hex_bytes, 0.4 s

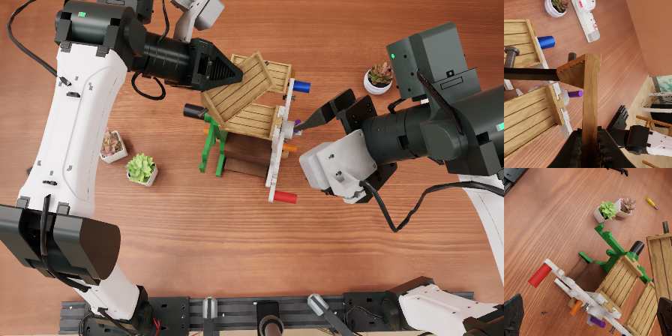R 80 537 186, -68 73 7, -42 -47 78, 83. L -36 579 327, 82 57 5, 53 -73 -43, 7. Camera 880, -1 95 30, 100 1 0

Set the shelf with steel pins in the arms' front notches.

8217FB86E84A7E87B016C59B9AB8807607446F8FFF
